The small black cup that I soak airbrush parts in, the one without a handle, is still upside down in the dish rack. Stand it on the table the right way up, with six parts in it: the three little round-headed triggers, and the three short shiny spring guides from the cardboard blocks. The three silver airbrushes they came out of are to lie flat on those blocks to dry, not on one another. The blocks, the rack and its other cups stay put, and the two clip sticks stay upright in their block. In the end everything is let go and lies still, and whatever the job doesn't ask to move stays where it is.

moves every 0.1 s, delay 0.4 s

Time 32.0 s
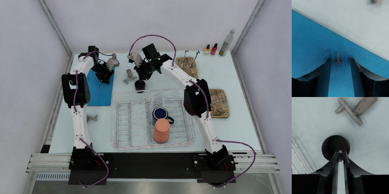C559 R485713409435572525538502593006 L434735421540589521550499413034

R502500501
R502501501
R502501500
R502501500
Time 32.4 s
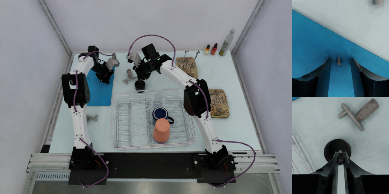C559 R483712409433570524535501594006 L434735421540589522550499413034

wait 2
R498509498
R495518496
R494527495 L499501499500500500466
R494531493 L499501499500500500466
R494527495 L499501497499500500478
R496524499 L499501497499500500494
R498520502 L499501498499500500494
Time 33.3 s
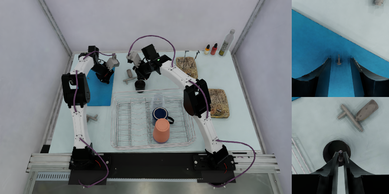C559 R483715408433570524535501594006 L434735422540589523550500414022

R500520502500503500495 L498500498499500500494
R501516501500503499495 L499491498
R501514500499503499495 L499482497
R502512499498503498495 L499478497
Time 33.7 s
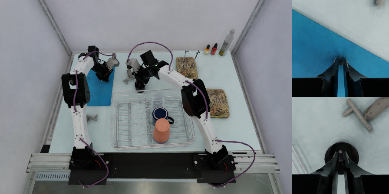C559 R481722407433570523534501594006 L434735422540589523550500414006

R502510499498503499495 L499473499
R502511498497503498514 L499474501
R502511498497503498511 L498478501
R502511497497502498510 L499482499
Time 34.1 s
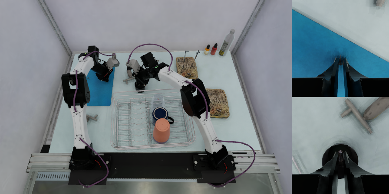C559 R481724408432569525534499594006 L434735421540589523550499414006

R502510497497501498500 L498485499
R501510497 L499484500
R501509497 L499484501
R501494498 L499486501
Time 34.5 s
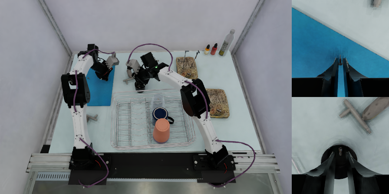C559 R481724408433569526535499593017 L434732421540589522550499414006

R501477498 L499489501
R502456499 L499493499
R501437502 L499494500
R522432494502499499500 L510485499501497500494
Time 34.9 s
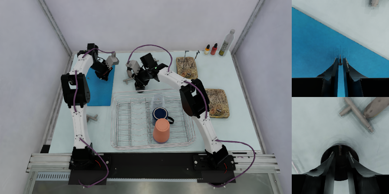C559 R481726408434570525536500593017 L434730421540589522550499414006

R546438483500498496500 L521476498501494500494
R570448471498497492500 L539460494501488501494
R585446470499496491500 L557449490501485501494
R589446471500495492500 L573449486501480501494
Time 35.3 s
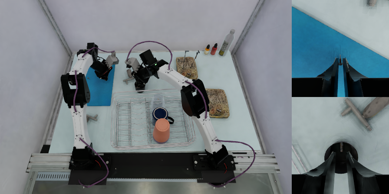C559 R481719407435572524536501593017 L434730421540589521550498414006

R588452468500493492500 L578455483500476500494
R585463463498491492500 L579472483498472500494
R584471459497490491500 L577486484498468500494
R584478458497491491500 L571501487498468501494
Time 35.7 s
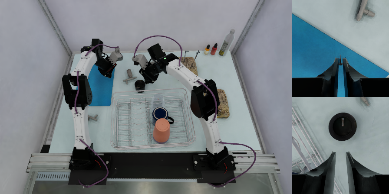C559 R498708401441578521537503593017 L444719419537590525557499418006

R584482457497492491500 L567511489499468501494
R584488456497496492500 L550513497501473501494
R584493458497500492500 L536519504501478500494
R583501459497503491508 L517523509500484501494
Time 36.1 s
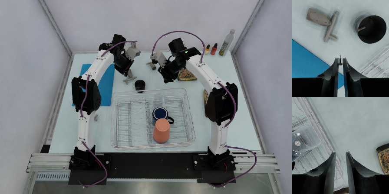C559 R527699392450584518535501594017 L473709411529591530574499432006

R583506462497504490508 L507523511500489501494
R581512463497505490510 L503518512501493501494
R580515464498505490500 L502515512502495500494
R579517464498505490507 L503514512502496500494
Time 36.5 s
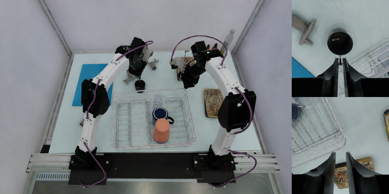C559 R553699382457589514539504592019 L487708407523591534585499447006

R578517466499504489500 L503514512502497500494
R563523475500502490505 L503514510
R549530482501500492500 L502512507
R527528492503497494500 L501506503
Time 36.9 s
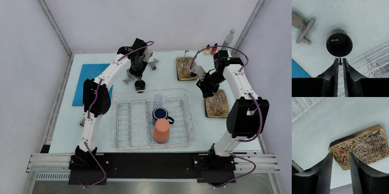C559 R578706371467594512550506587029 L487709407521591535587499451006

R514523499504496496500
R508510504505497498500 L500498500
R505502504504497499500 L499498498
R504497502503498499500 L499499498
